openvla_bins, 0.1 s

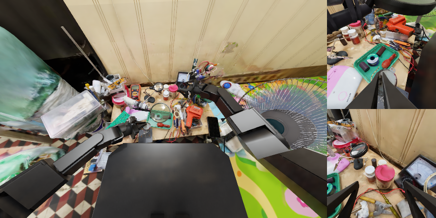R 137 -151 627, -71 -31 63, 62 -69 37, 85. L -115 89 545, 73 -22 64, 55 74 -38, 7. Base. Camera 646, 0 -50 -87

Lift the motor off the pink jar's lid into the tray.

128 131 129 127 128 128 219 132 123 138 133 130 126 0 128 128 128
